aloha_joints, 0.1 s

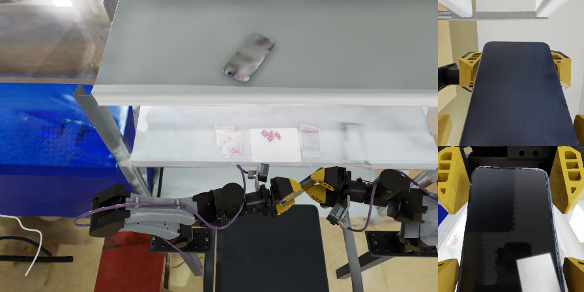R joints 71 53 26 25 -9 -90, 91 -28 188, 19 98 -2, 1 2 100, 78. L joints -81 52 23 30 -5 -91, 63 26 185, 23 -97 1, 0 2 100, 92. Camera -257 191 993, 50 4 -86, 2 -100 -3
[-1.420, 0.910, 0.405, 0.515, -0.086, -1.580, 0.99, 1.235, 0.922, 0.458, 0.442, -0.151, -1.575, 0.84]

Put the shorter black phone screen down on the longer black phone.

[-1.421, 0.909, 0.407, 0.522, -0.117, -1.573, 1.00, 1.235, 0.922, 0.458, 0.441, -0.151, -1.575, 0.40]
